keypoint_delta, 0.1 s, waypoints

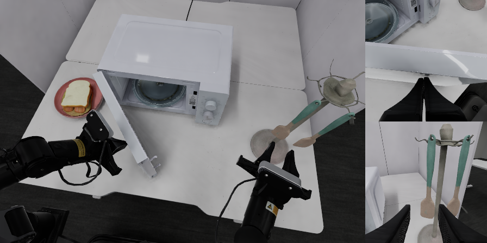R 237 469 142, 49 12 86, 87 -1 -49, 39. L -175 549 187, 49 79 37, 62 -1 -79, 0. Camera 783, 0 90 43, 100 0 0

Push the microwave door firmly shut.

R501500500494500502503500498 L535509522510488508510488509
